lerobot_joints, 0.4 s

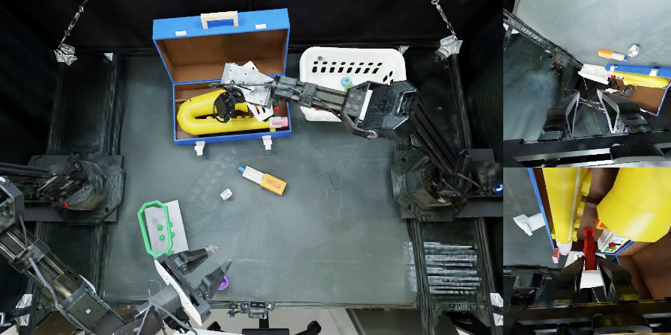R joints -21 45 -36 -17 102 -40, 227 -54 84, 16 -45 -88, 94 33 0, 21. L joints -51 10 16 65 76 40, -176 73 209, 52 -71 -46, 59 70 -41, 36. Camera -136 -5 860, 22 2 -98, -1 -100 -2
{"right_j1.pos": -21.4, "right_j2.pos": 44.9, "right_j3.pos": -36.3, "right_j4.pos": -17.3, "right_j5.pos": 102.2, "right_j6.pos": -40.0, "right_grip.pos": 36, "left_j1.pos": -50.9, "left_j2.pos": 10.0, "left_j3.pos": 16.2, "left_j4.pos": 65.1, "left_j5.pos": 75.8, "left_j6.pos": 39.8, "left_grip.pos": 59}

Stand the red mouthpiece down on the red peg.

{"right_j1.pos": -21.8, "right_j2.pos": 45.1, "right_j3.pos": -36.5, "right_j4.pos": -17.1, "right_j5.pos": 102.3, "right_j6.pos": -40.8, "right_grip.pos": 0, "left_j1.pos": -50.9, "left_j2.pos": 10.0, "left_j3.pos": 16.2, "left_j4.pos": 65.1, "left_j5.pos": 75.8, "left_j6.pos": 39.8, "left_grip.pos": 61}
